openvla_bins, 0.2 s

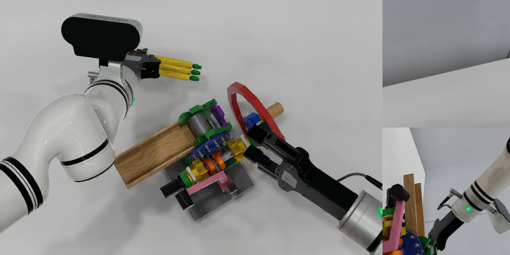R 85 24 734, -79 -55 27, -2 -43 -90, 54. L -86 -114 906, 10 -41 91, 99 13 -5, 16. Camera 935, 0 -27 -96

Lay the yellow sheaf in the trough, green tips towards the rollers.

128 128 128 128 128 128 235 125 145 94 119 121 102 0
